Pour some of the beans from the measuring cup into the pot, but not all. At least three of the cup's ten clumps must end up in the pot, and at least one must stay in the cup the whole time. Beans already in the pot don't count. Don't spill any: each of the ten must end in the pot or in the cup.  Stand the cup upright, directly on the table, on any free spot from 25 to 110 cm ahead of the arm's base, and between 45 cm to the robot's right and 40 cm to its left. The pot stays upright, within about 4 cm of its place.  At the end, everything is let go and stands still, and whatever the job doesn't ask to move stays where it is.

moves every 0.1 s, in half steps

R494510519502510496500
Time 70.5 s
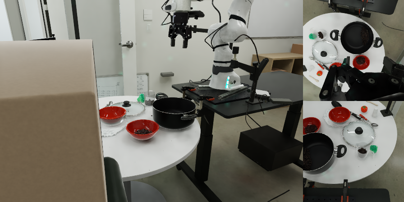C521 R534532526497600496555499417088e632436594

R489522535505522491500
R481534558509536485500
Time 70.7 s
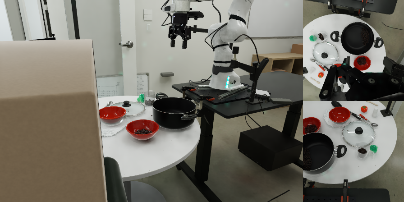C521 R534534528498600497551498414088e631436593

R475544575510544481500
R473548585512550477500
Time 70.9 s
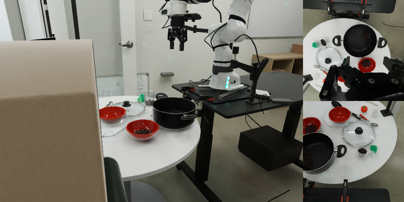C521 R532536531501600498544498410088e630436592

R472548589512552475500
R472546589510552475500
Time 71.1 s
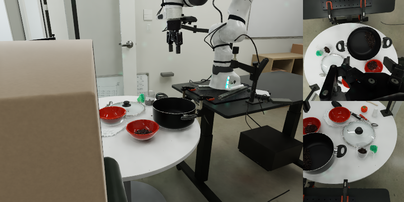C521 R530541539508600500530497405088e626434589

R472544587510552473500
R469540585508554473500
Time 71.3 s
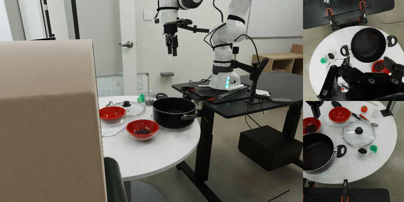C521 R528545545513599500517497401088e622434588

R469540583507554471500
R469540579503554472500
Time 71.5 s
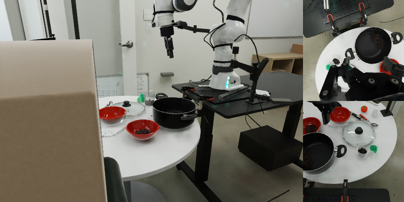C521 R526549552519598499504498400088e618433586

R469540577502554472500
R471542575497554470500
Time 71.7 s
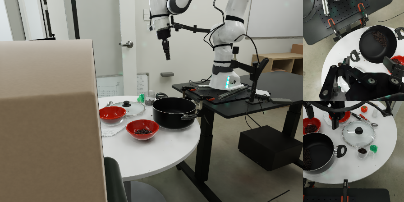C521 R525551557523597497494499400088e614433585

R470542573495554470500
R470542571493554470500
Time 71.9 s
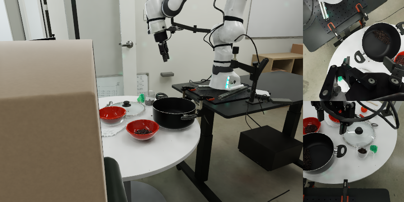C521 R522556564529595492478498402088e606433585

R468542569493554470500
R468542569491554471493
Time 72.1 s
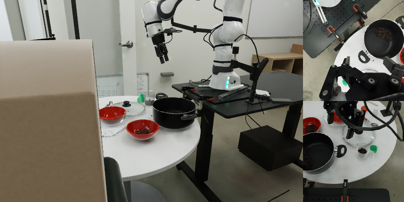C521 R521560570533593486466498406088e600433584

R466542569489554471493
R466544569488554473490
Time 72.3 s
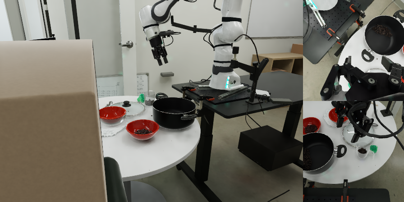C521 R519563576536591479454498411081e594434585

R464546569486554473500
R464546567484554473491
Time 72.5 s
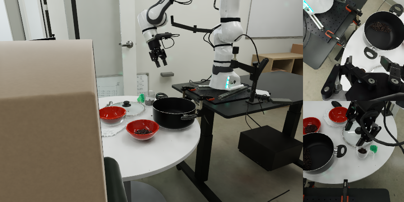C521 R517567581537588471442498419077e587436586

R464548565484554475500
R462550566482554478492
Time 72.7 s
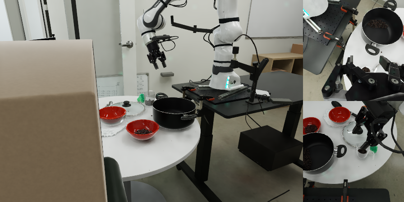C521 R515570585537586465434498425072e582438587

R462552566480552478500
R462552566478552480491
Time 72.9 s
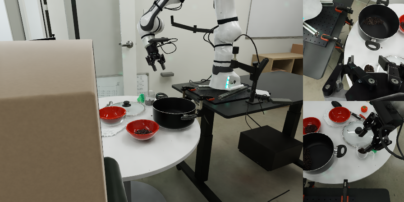C521 R513575591535582455422499438068e574441589

R460554566476550482495
R460558566474550484492
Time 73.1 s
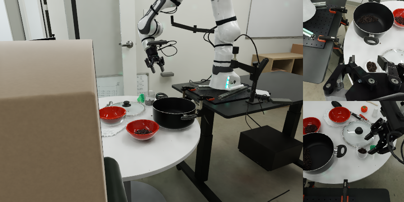C521 R511578595533579449416499446063e569444591

R458560564473550486500
R458562564473550488500
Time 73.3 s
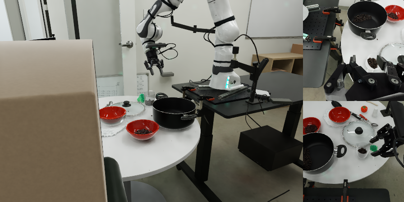C521 R509583600528575440410500457059e564448594

R457564562471550491500
R459568558471550493500
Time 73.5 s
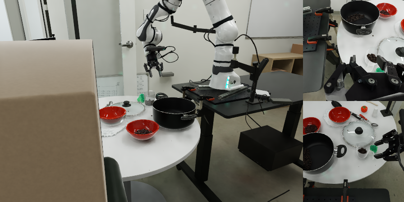C521 R506589606519570431404500473059e557455600

R459568554471548493500
R467550537478534496500
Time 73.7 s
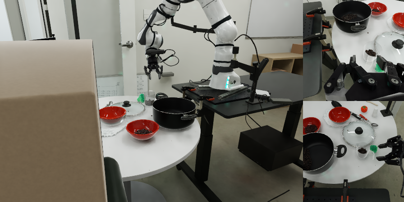C521 R505595610511566426401500485059e554460604

R468546527480530498500
R467540517480528500500
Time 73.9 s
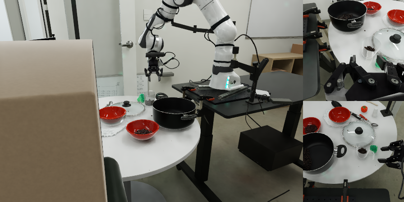C521 R504599613506563423400500492059e551464608

R467536511480526500500
R473528510482522502500
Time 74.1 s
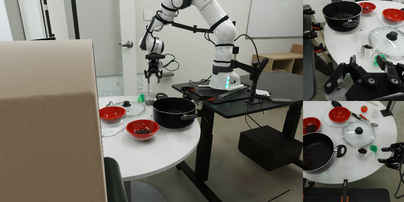C521 R502602614501561421400501499059e550467610

R477526508484520501500
R478520504486518501500
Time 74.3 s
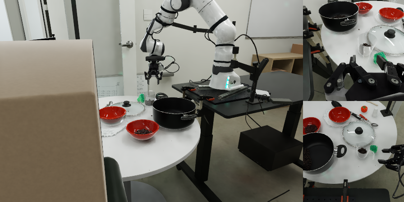C521 R501605614498559419400501503059e549469612

R480516500488516503500
R482512500488514503500
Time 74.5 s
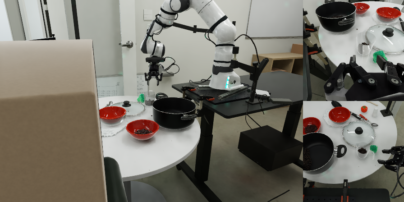C521 R501606614495558418400501507059e548471613

R482512500488512503500
R484512501488512503500
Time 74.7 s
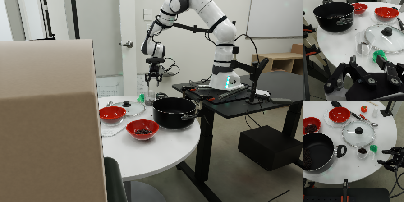C521 R501608614493557418400501509059e548472614

R484512501488514503500
R484508501490510503500
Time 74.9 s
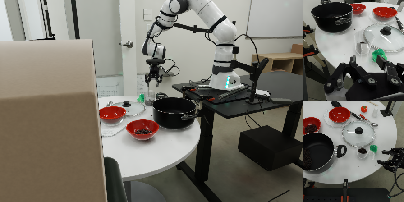C521 R500609614491556417401501511059e547473614

R486502501492508503500
R486496501494504503500
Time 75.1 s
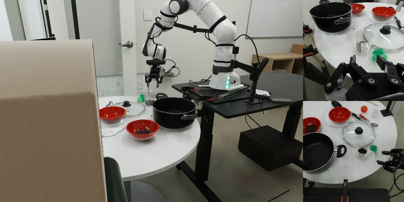C521 R500610615490555417401501513059e547474615

R486492499494504503500
R486492499494504503500
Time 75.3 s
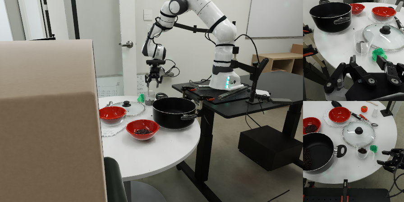C521 R500610615490555417401501513059e547474615

R488492499494504503500
R490494501494502503500
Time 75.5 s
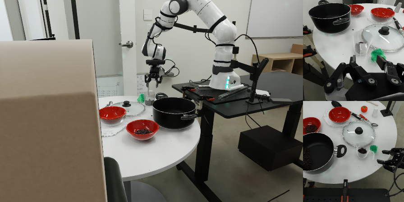C521 R499609614489554417401500514059e547474616

R494496501
hold
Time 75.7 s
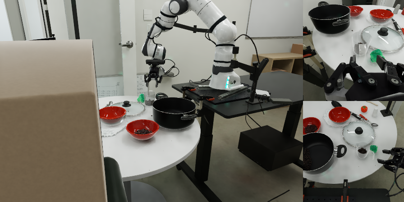C521 R499609615488553416401500514059e547475616

hold
hold
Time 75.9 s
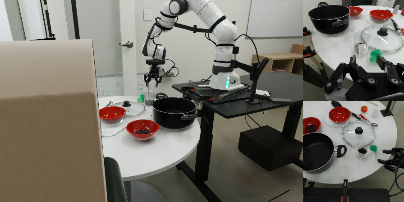C521 R499609615488552416401500514059e547475617

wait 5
R500508482
R501516464
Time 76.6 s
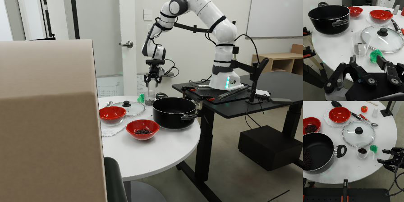C521 R498609614488552415401500514059e547475617

R500526450502498500500
R503534442502496500500
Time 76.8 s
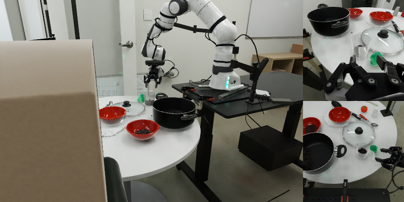C521 R498610610488550414401500514059e547476616

R503538446506496499495
R504540453508498499495
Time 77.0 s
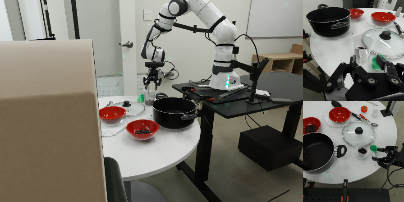C521 R497612606489550414401500513056e545477615

R503536464508498499493
R503530472508500499500
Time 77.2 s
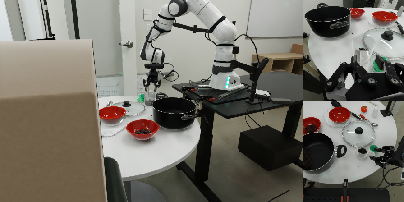C521 R497614603490550414401500512053e545477614

R505524484508500499493
R505518493508500499495
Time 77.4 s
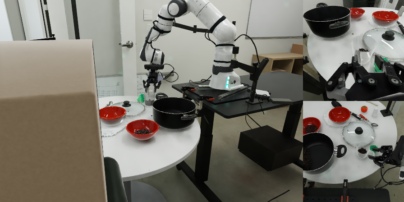C521 R497615601490550414401501512050e544478614

R508514499508500499500
R506512501508500501500
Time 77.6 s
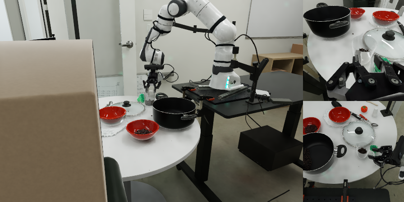C521 R497615601490550414401501512047e544478613

R506512501508500501500
R506512501508500501500
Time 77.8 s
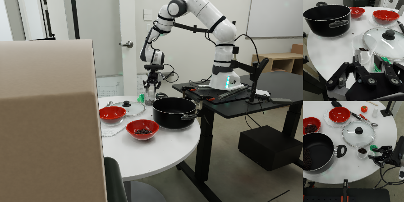C521 R497616602490550414401500512047e544478613

R506508499506500499500
R506504497
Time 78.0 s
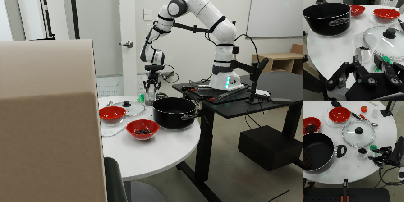C521 R497617602490552415401500512047e544478613

hold
R500496498
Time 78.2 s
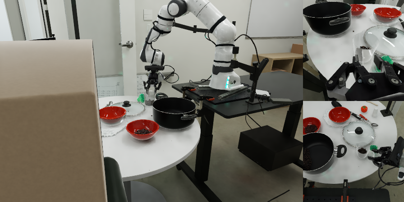C521 R498617601490552415401500512047e544478613

R500494500502500500460
R500492502500502500460
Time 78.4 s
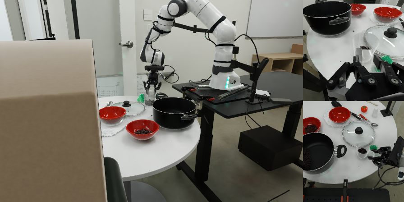C521 R498617601490553415401500512039e544478613

R500492502500502500460
R500494502500500500467
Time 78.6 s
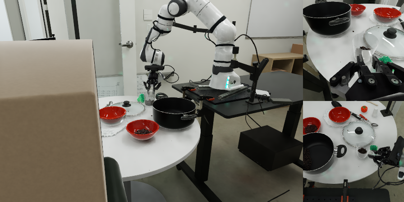C521 R498617601490553416401500512026e544477612

R500496502500500500475
R500498502500500500475
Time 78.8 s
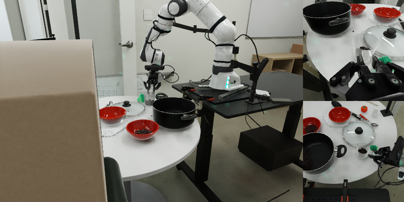C521 R498617601490553416401500512026e544477612

R502498502500500500475
hold
hold
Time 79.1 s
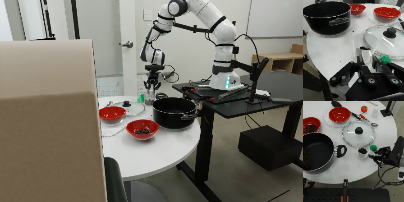C521 R498616601489553416401500513026e544477612

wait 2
R500486498
R500472498
R500444498
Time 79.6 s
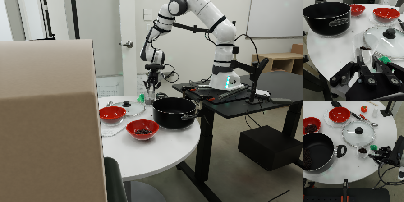C521 R497615602489553416401499513026e545476612

R502418498
R504388498
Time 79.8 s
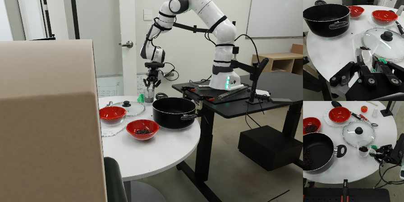C521 R496610602488553416401498513026e547472611

R508364495
R511354493497496494490
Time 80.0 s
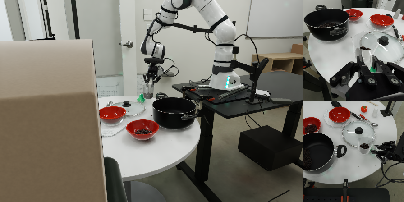C521 R496602602487554417401497514026e550466609

R515356493497496494490
R517396492497496494490
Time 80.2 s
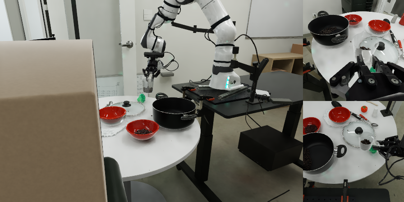C521 R495594602487554417401497514026e554461608

R519438492495498494490
R521474492495496492490
